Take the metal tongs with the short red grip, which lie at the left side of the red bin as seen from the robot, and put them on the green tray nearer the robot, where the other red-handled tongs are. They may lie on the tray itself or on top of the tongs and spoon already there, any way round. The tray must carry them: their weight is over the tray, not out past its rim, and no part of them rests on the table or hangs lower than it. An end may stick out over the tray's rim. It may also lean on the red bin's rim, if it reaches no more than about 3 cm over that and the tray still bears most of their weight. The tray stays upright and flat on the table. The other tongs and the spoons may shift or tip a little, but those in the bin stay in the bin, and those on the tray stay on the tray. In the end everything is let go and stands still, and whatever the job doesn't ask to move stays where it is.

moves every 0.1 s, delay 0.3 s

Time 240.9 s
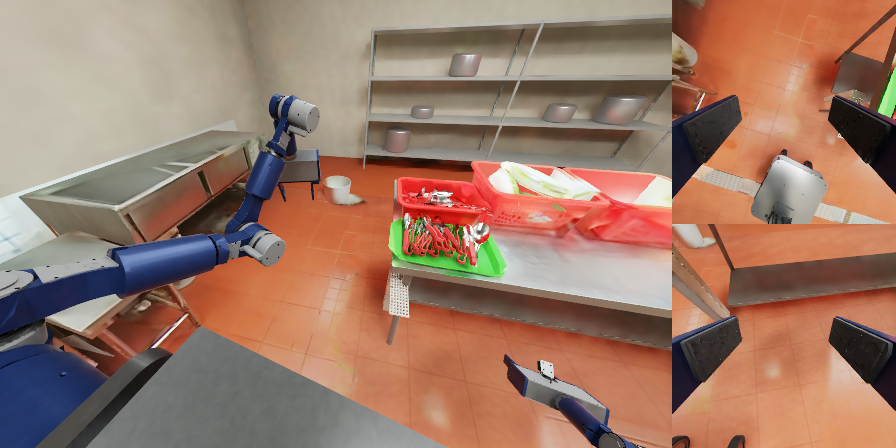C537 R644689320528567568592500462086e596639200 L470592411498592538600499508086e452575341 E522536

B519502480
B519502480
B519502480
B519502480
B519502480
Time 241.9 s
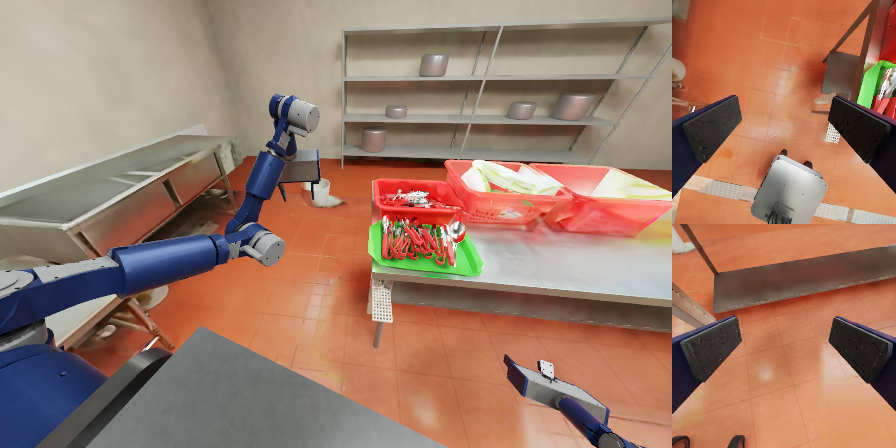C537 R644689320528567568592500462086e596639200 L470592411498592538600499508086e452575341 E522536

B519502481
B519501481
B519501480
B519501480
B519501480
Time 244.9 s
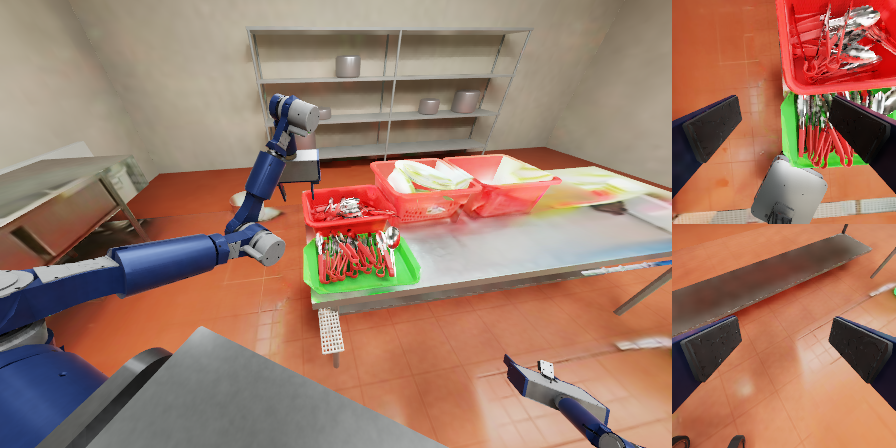C537 R644689320528567568592500462086e596639200 L470592411498592538600499508086e453575341 E522536

B520501480
B520501480
B519501480
B519501480
B519501481
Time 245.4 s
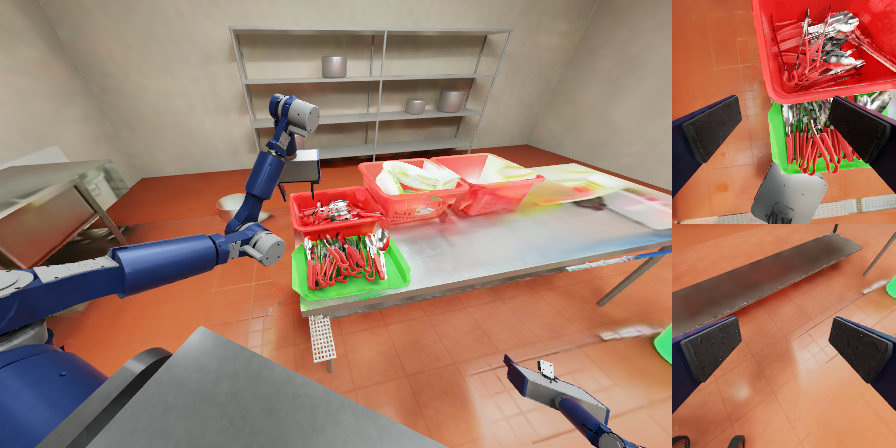C537 R644689320528567568592500462086e596639200 L470592411498592538600499508086e453575341 E522536

B519501481
B519501480
B519501480
B519501480
B520501480
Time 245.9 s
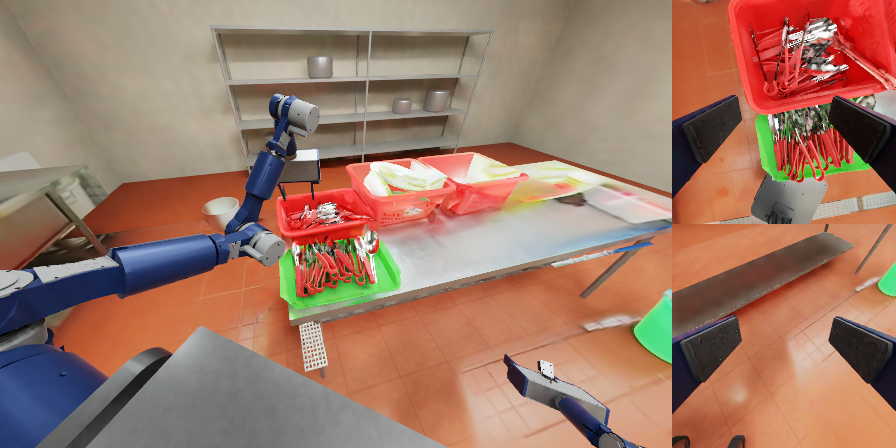C537 R644689320528567568592500462086e596639200 L470592411498592538600499508086e453575341 E522536

B520501480
B520501480
B515501486
B509501492
hold
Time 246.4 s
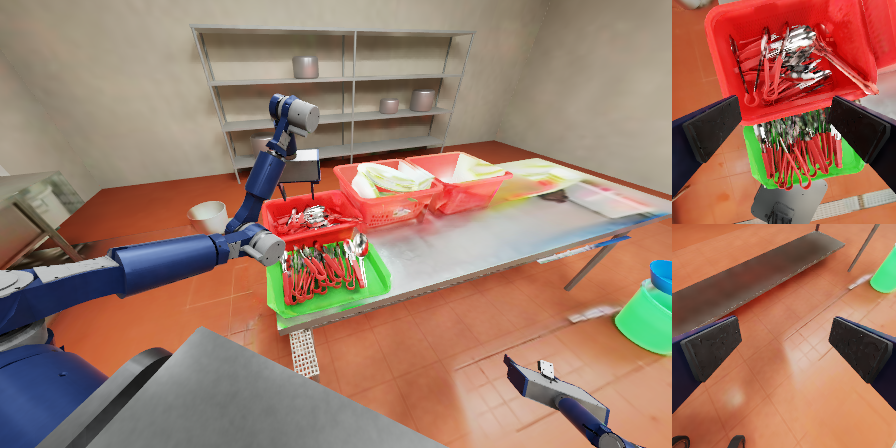C537 R644689320528567568592500462086e596639200 L470593411498592538600499508086e452575340 E522536

hold
hold
hold
hold
L497503501500500500495
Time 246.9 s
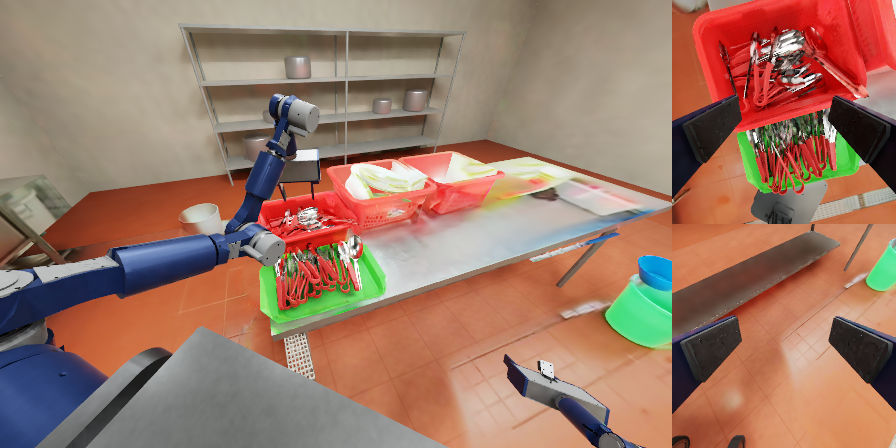C537 R644689320528567568592500462086e596639200 L470593411498592538600499508086e452576341 E522536

L493507502499501499495
L486516505498501498485
L480523508497500497487
L474529510496500496478
L470532511496501495481
L469533511496501495476
L468533511495501496481
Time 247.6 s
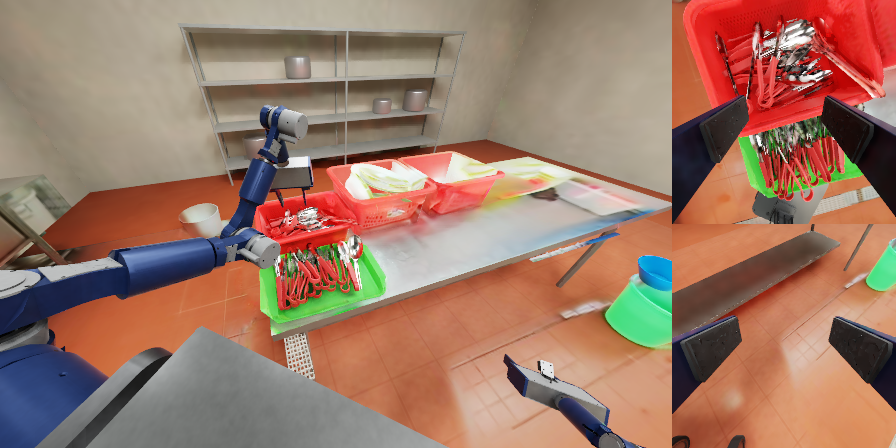C537 R644689320528567568592500462086e596639200 L463601413501594534600496507066e447580342 E522536

L472529510496501496480
L477525508497500496485
L484517505498500498490
L489510504498500499493
L495505502
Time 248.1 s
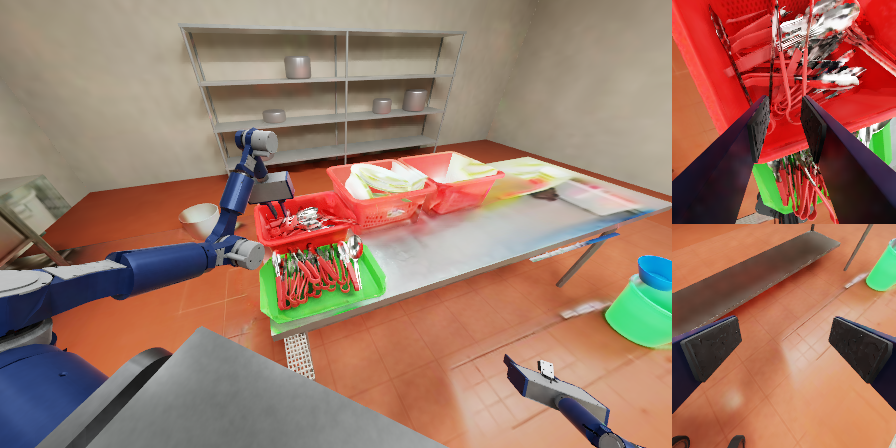C537 R644689320528567568592500462086e596639200 L449616419510596528599488505029e436587343 E522536

hold
hold
hold
L500502502
L500506503501500499500
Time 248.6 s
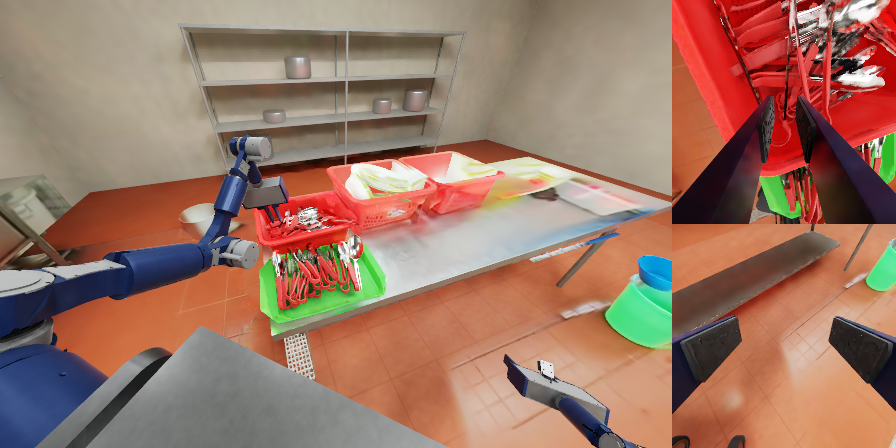C537 R644689320528567568592500462086e596639200 L444622420512596525599486506020e432588343 E522536

L500511505
L501515506501500499500
L501514505
L501514503
L502512503
L502511503
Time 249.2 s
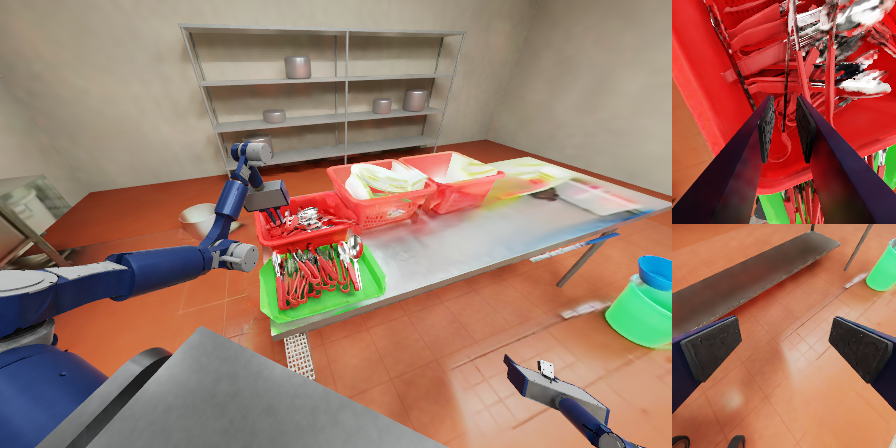C537 R644689320528567568592500462086e596639200 L444627423513595527599485505020e432590342 E522536

L501508502
L501506501
L500502501
hold
L500500500500500500480
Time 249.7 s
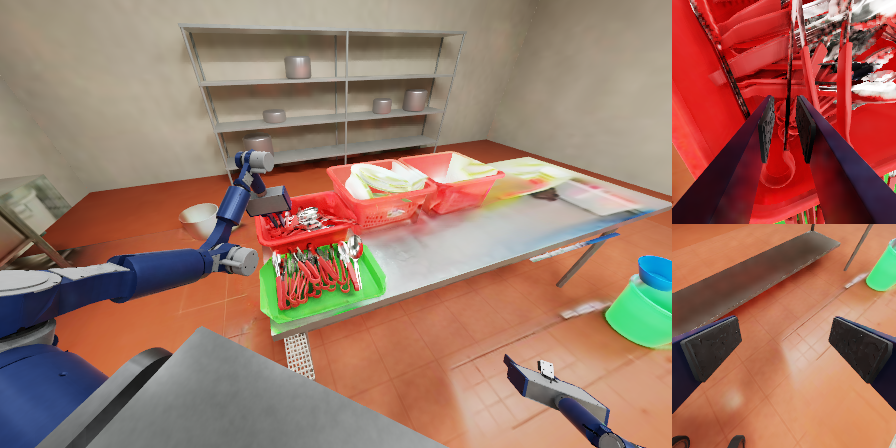C537 R644689320528567568592500462086e596639200 L444632425513595527599485506020e431592342 E522536

L500500500500500500480
hold
hold
hold
hold
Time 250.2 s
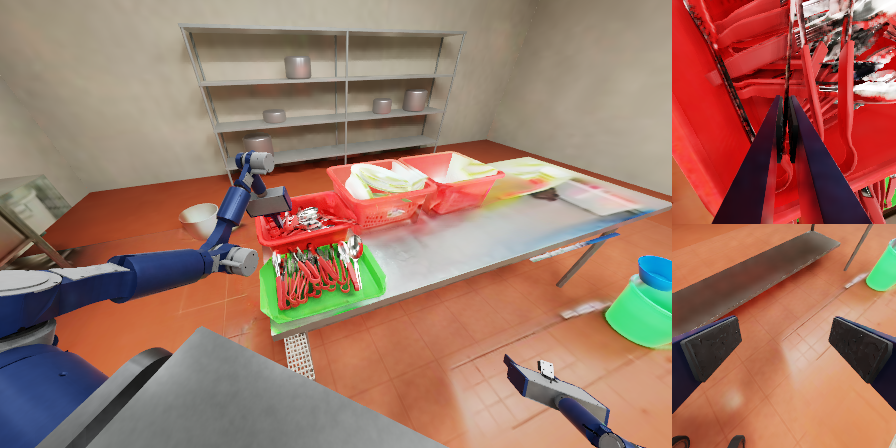C537 R644689320528567568592500462086e596639200 L445633425514595527599484505004e431592342 E522536

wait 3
L500497500
L499495500
L497489499
L496482499
L495474498
L494468497
L496466495
L498464492
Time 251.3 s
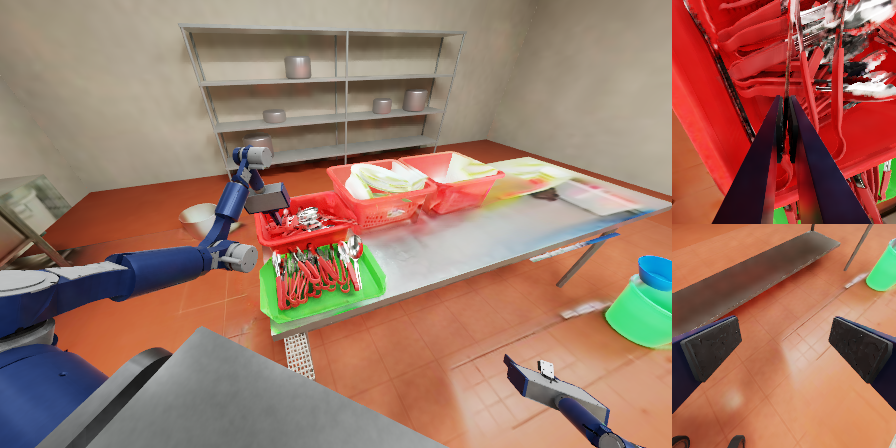C537 R644689320528567568592500462086e596639200 L444628424514595526599484505004e431590343 E522536

L500473492
L501482494
L501492497
L500497500
hold
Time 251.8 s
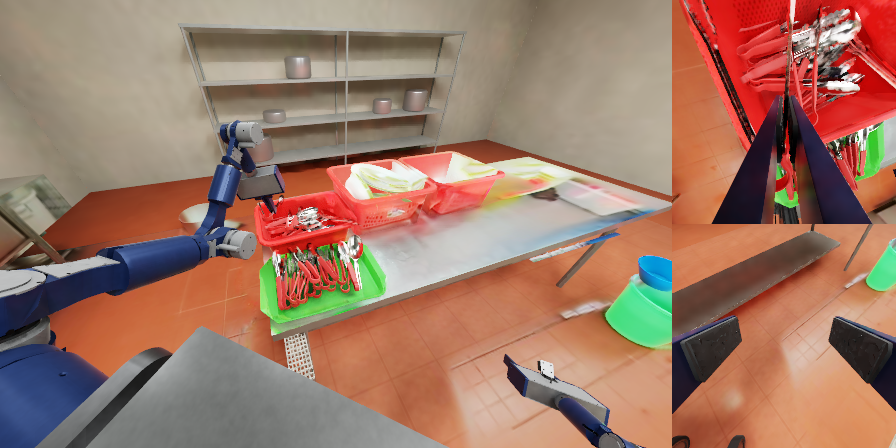C537 R644689320528567568592500462086e596639200 L442613421514595527599484505004e431583345 E522536

hold
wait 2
L505500497
L509501495501500501497
L518502490502501503497
L526503485503501504497
